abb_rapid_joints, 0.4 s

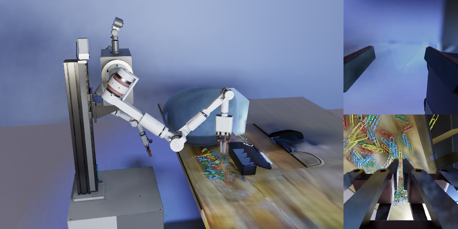R joints 144 -78 -92 -78 7 132 -65, 586 -396 75, -1 -7 -100, 87 -49 3, 7. L joints -51 -81 103 -105 8 48 -20, 284 432 -336, 30 0 -95, 1 -100 0, 78. Torso joints 476. Base. Camera 27 -1959 873, 17 92 -34, 98 -18 0
T_ROB_R: MoveAbsJ [143.8,-77.6,-92.4,-77.8,6.7,131.7,-64.7], vmax, fine, tool0;
T_ROB_R: g_MoveTo 6.8;
T_ROB_L: MoveAbsJ [-50.8,-80.8,102.5,-104.6,7.6,47.7,-20.0], vmax, fine, tool0;
T_ROB_L: g_MoveTo 78.2;
Set_torso [476.1];
Set_base [0.0,0.0,0.0];

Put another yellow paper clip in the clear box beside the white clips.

T_ROB_R: MoveAbsJ [140.9,-75.7,-93.5,-82.0,9.1,132.6,-69.3], vmax, fine, tool0;
T_ROB_R: g_MoveTo 5.8;
